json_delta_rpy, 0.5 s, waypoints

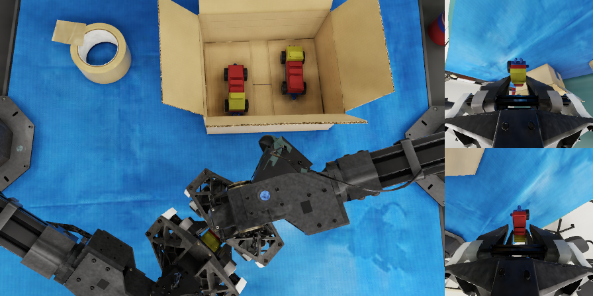R -142 -9 152, -4 6 -100, -68 -73 -1, 49. L -165 10 148, 38 -35 -86, 68 73 1, 31. Camera -162 14 789, 21 -2 -98, 2 -100 2

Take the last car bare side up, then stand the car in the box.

{"right": {"position": {"x": -0.6, "y": 0.0, "z": -3.6}, "rotation": {"roll": -0.6, "pitch": 0.0, "yaw": 0.4}, "grip": 0.88}, "left": {"position": {"x": 0.1, "y": 0.1, "z": 0.1}, "grip": 0.30}}
